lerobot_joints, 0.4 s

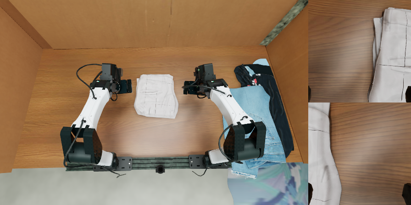R joints 8 95 68 -40 -6 12, 375 -185 125, 38 15 -91, -2 -98 -17, 87. L joints -5 95 70 -40 7 -8, 390 195 138, 42 -16 -89, -1 -98 18, 88. Camera 11 27 912, 35 0 -94, -2 -100 -1
{"right_j1.pos": 8.0, "right_j2.pos": 94.6, "right_j3.pos": 67.5, "right_j4.pos": -39.9, "right_j5.pos": -6.0, "right_j6.pos": 11.8, "right_grip.pos": 99, "left_j1.pos": -4.7, "left_j2.pos": 94.6, "left_j3.pos": 70.0, "left_j4.pos": -39.6, "left_j5.pos": 7.2, "left_j6.pos": -8.3, "left_grip.pos": 100}

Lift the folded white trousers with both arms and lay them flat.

{"right_j1.pos": 8.7, "right_j2.pos": 94.2, "right_j3.pos": 67.9, "right_j4.pos": -40.3, "right_j5.pos": -9.7, "right_j6.pos": 11.2, "right_grip.pos": 100, "left_j1.pos": -4.6, "left_j2.pos": 95.8, "left_j3.pos": 70.0, "left_j4.pos": -39.3, "left_j5.pos": 7.5, "left_j6.pos": -8.3, "left_grip.pos": 100}
